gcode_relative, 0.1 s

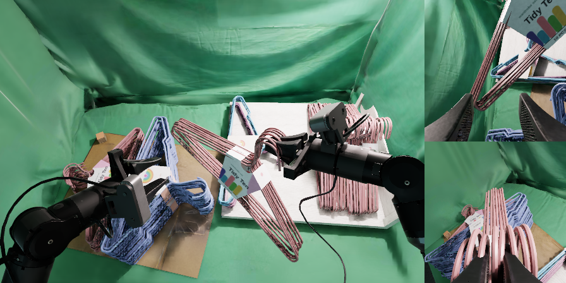R 294 -73 441, 47 81 -35, 72 -58 -38, 10. L 242 158 427, 66 -61 -43, -63 -13 -77, 39. Camera 2 3 910, 54 8 -84, 3 -100 -8

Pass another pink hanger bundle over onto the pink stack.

T1 G91 G1 X-7.4 Y5.8 Z4.2 A1.1 B-0.4 C2.0 S0.0
T2 G91 G1 X-6.2 Y-2.9 Z3.6 A1.1 B-1.7 C-2.7 S39.9
